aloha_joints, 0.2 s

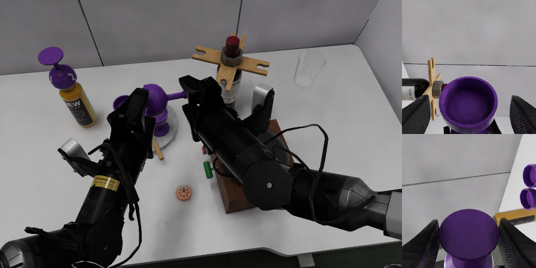R joints 55 88 -50 61 -31 45, 337 -13 283, 88 42 -21, -22 -2 -97, 49. L joints -60 83 -33 -48 -59 -58, 316 64 283, 94 -34 0, 0 1 100, 69. Camera 17 1 694, 51 -5 -86, -10 -99 0
[-1.048, 1.457, -0.572, -0.830, -1.034, -1.008, 0.71, 0.955, 1.540, -0.871, 1.061, -0.544, 0.794, 0.51]

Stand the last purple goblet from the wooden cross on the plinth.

[-1.024, 1.505, -0.610, -0.806, -1.035, -1.042, 0.72, 0.955, 1.540, -0.871, 1.061, -0.544, 0.794, 0.40]
